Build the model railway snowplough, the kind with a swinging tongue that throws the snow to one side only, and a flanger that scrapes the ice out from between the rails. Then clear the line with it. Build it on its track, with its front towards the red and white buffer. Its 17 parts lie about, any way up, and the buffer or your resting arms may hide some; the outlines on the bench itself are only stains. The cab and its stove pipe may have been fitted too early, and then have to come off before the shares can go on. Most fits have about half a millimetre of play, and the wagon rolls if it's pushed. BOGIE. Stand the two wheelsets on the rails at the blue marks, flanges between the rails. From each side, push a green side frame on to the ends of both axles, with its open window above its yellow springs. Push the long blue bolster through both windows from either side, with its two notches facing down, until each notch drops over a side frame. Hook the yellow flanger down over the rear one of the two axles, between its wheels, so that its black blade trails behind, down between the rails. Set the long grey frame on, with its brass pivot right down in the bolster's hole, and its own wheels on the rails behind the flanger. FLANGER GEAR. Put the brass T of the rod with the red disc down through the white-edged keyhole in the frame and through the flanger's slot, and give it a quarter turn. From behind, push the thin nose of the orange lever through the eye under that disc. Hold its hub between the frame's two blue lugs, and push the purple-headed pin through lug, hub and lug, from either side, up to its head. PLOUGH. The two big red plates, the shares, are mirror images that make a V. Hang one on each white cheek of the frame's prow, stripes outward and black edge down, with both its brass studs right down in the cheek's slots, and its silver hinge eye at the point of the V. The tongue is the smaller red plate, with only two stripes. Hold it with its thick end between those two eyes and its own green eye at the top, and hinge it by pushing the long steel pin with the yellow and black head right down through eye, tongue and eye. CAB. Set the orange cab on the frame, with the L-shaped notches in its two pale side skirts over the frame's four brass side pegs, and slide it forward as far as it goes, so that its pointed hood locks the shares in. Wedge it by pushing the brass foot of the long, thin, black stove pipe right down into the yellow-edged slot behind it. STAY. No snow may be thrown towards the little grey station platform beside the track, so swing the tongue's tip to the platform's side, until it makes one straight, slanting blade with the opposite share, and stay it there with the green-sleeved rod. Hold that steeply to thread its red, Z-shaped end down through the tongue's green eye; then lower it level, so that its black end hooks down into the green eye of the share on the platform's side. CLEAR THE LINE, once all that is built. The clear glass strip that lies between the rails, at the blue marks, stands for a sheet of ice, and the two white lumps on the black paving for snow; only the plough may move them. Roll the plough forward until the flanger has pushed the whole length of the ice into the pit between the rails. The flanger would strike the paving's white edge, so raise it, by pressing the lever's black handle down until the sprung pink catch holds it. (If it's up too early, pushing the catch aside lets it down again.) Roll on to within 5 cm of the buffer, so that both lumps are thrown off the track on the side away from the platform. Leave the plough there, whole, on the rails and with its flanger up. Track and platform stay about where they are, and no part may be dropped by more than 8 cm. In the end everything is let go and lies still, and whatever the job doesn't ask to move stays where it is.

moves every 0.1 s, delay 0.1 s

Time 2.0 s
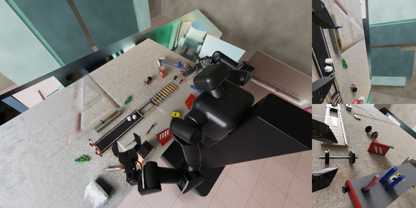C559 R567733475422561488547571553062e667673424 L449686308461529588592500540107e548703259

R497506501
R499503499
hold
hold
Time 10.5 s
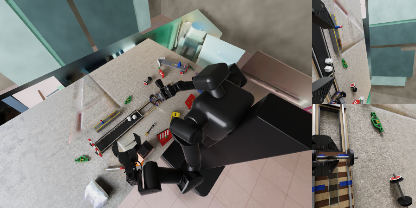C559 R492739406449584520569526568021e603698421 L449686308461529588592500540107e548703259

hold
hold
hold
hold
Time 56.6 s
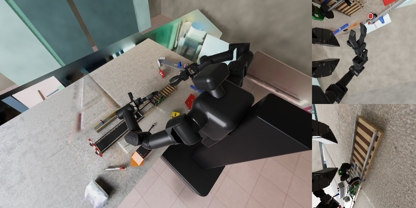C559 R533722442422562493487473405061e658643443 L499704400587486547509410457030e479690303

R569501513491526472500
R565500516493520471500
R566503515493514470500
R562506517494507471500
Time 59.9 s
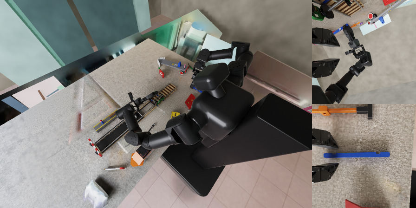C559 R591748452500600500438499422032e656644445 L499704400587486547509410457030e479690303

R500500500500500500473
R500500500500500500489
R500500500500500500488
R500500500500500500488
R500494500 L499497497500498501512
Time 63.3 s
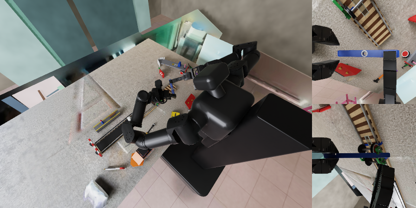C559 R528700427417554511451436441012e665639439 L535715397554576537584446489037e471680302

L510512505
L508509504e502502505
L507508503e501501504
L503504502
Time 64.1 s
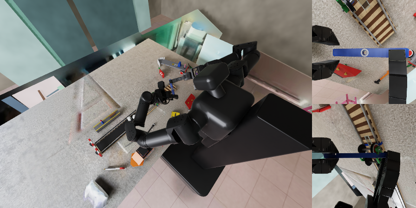C559 R528700427417554511451436441012e665639439 L540721399554576536583446489036e474683304

L499500501499500500464
L499500501500500501475
L500500500500500500484
L500500500500500500484
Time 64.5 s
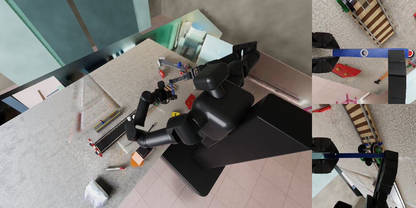C559 R528700427417554511451436441012e665639439 L540721399554576536583445489017e474683304

L500500500500500500484
R500500500500500500514
R501500500500500500514
R504498499500500500511
R507496499500500500505
R514491499
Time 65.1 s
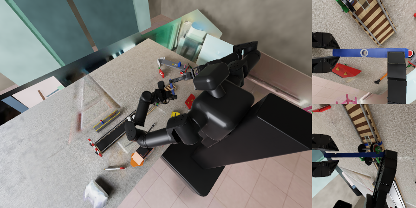C559 R529699427417554511451436441024e666638438 L540721399554576536583446489017e474683304

R520487499
R522484501
R522484501
R516487501
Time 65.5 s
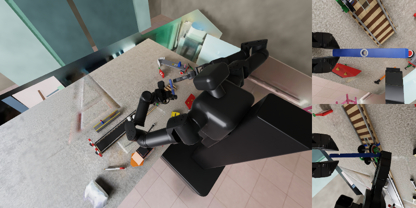C559 R537695425417554510451435442025e673631432 L540721399554576536583446489017e474683304

R510491501
R505495501
R502498502
R500499502
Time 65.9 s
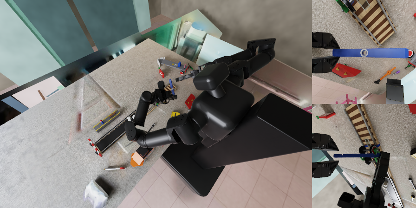C559 R541692425417554511451436441025e677626426 L540721399554576536583446489017e474683304

hold
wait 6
R500500500500500500475 L500494499
R500500500500500500475 L500488499500499500490
R495501503499499501484 L500487491496489498490
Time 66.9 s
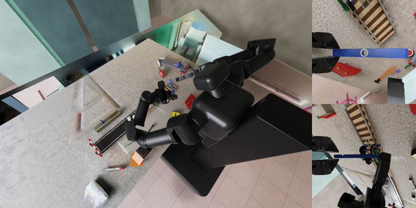C559 R541692426417554511451436441008e677627427 L540719399555576536583445490017e473683303

R491502506498499503500 L501489480491480496490
R478511512496497506500 L503511459478477502490
R468521516494495508500 L504527445466476507490
R457535518491489506500 L509533445462479511490
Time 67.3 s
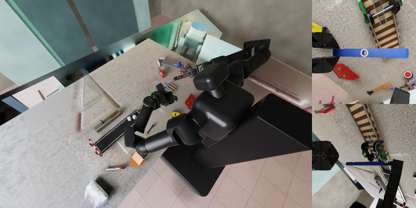C559 R534694430413548506458430442000e671632432 L538719388542585532581449529017e472681295

R450543518489484503500 L511533451462482513490
R446544515488481494500 L513527466468486510490e482469549
R465526507493488492500 L502514485485495507490e482466534
R463519507494488492500 L497514490487495508490
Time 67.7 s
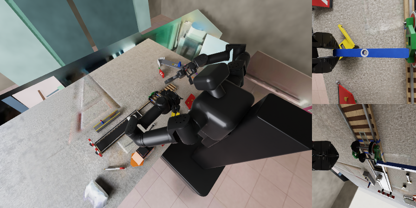C559 R516710434415549478469422446000e649648447 L542731371525597495574484565017e470678305

R474520502494488492500 L499510492489495505490
R464517501493489485500e424519510 L497507500494498503490e496483519
R465525499492488477500e402514504 L491507504495497503490e495480516
R465510497494492485500 L492504504497498503490
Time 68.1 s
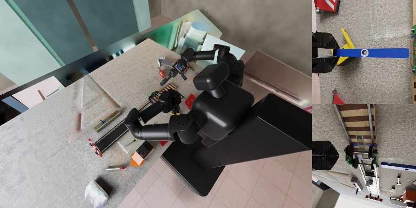C559 R506721435433562459462423448000e624655452 L542735369520596483571498570017e468671314

R471511499497496488500 L496501502
R474519499497496487500 Le495485505
R478517495498497492500 Le495482506
R485513496500500496500 L497500501
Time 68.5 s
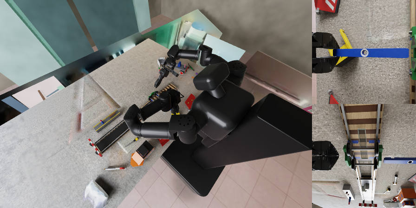C559 R494726433448569449452428450000e593656449 L541736370519596481570500571017e467667317

R495509498
R499504497
R500502499
R500502499
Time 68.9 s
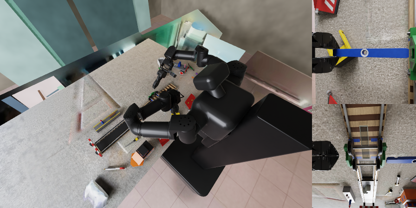C559 R492728433450570449450429451000e587656446 L540736370518596481570500571017e467665318

R501502499
R501502498
R500502499
R500501500
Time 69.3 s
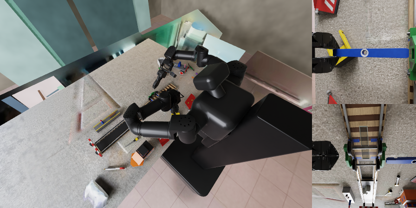C559 R492729433450570450450429450000e587656446 L540736370518596481570500571017e467664318

hold
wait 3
R498504498 L498500504
R495507495 L495500507
R491513490 L492500509
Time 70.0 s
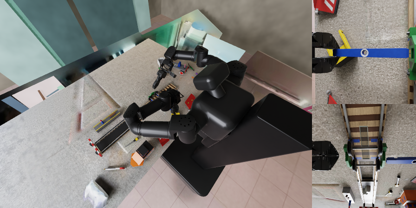C559 R491729432450571450450429450000e586656446 L540736370519596481570501571017e466664318

R488518487 L491499510e497489503
R493514489 L490499510e497488504
R498508492 L488500510
R502503496 L489501510
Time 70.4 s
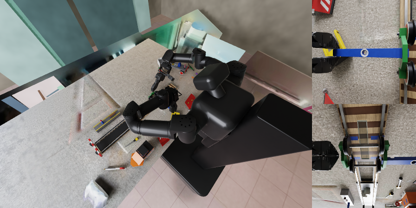C559 R488734428450571450450429450000e583659443 L536736374519596481570500571017e466661319

R504501496 L490500510
R503501498 L490500510
L490499510
L491499510
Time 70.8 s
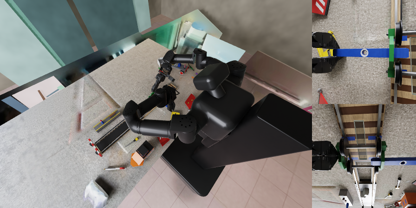C559 R489735427450571450450429450000e586660444 L533736377519596481570500571017e466660320

L490500510
L495500505
L498499502e499494501
Le499495501
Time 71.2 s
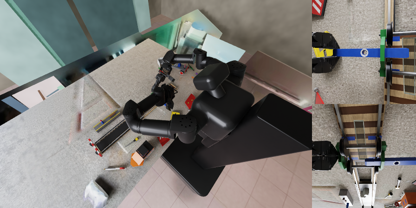C559 R489735427450571450450429450000e586660444 L530736380519596481570500571017e466659320

hold
hold
hold
L497500503
L494500506
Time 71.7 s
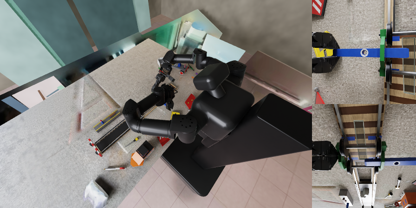C559 R489735427450570450450429450000e586660444 L530736380519596481570500571017e466658321

L492500508
L491499508
L491499508
L491500508
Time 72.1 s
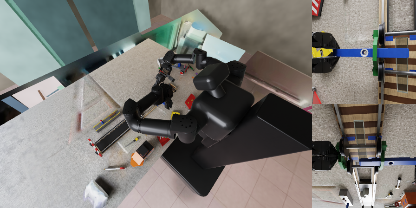C559 R489735427450570450450429450000e586660444 L527736383519596481570500571017e466658322

L491500508500500499490
L491499508
L490499509
L491500509
